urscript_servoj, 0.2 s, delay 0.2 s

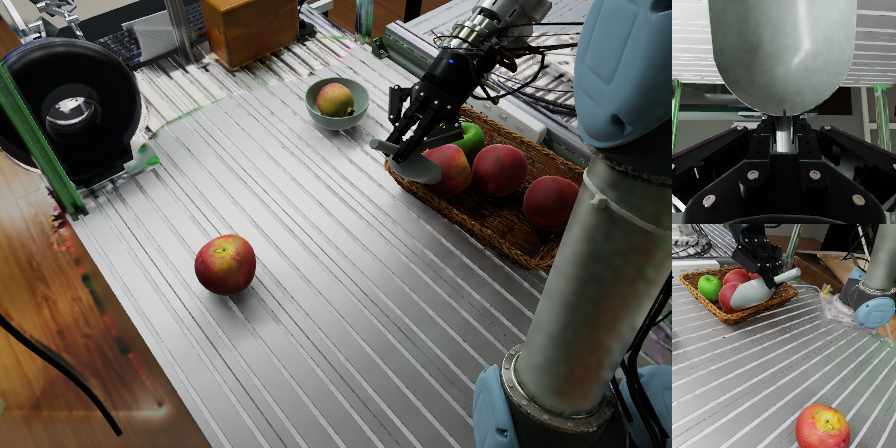R joints -43 -72 84 -53 -55 28, 473 -25 187, -6 84 -54, -100 -7 0, 17. Camera 121 391 712, 46 -39 -80, -64 -77 1
servoj([-0.7516, -1.2638, 1.4642, -0.9229, -0.9605, 0.4842])
rq_move(206)

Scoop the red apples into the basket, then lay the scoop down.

servoj([-0.6860, -1.3770, 1.4660, -0.9414, -0.9509, 0.5991])
rq_move(255)
